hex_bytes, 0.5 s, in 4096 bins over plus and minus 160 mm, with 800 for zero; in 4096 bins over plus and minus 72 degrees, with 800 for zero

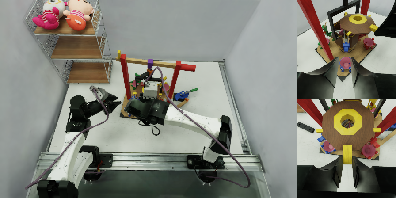R 15 724 396, 0 56 83, 100 2 -2, 20. L -140 717 415, 79 9 60, 60 0 -80, 29. Camera 953, 2 86 51, 100 -3 0

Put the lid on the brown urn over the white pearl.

8BE7849427B680582EFFF800800800800800800A92
